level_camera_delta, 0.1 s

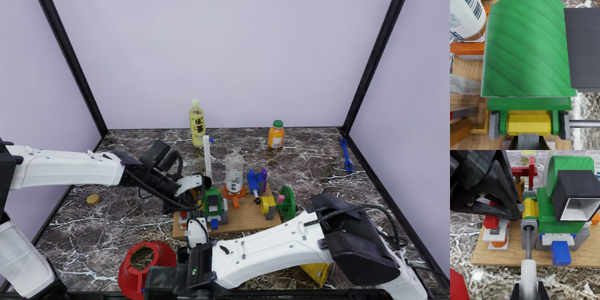R -70 573 313, -10 48 87, 99 1 11, 14. L -103 577 415, 59 80 8, 12 1 -99, 16. Camera 653, -1 65 76, 100 1 0

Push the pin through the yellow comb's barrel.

R500500495501499498486 L500500500500500500514
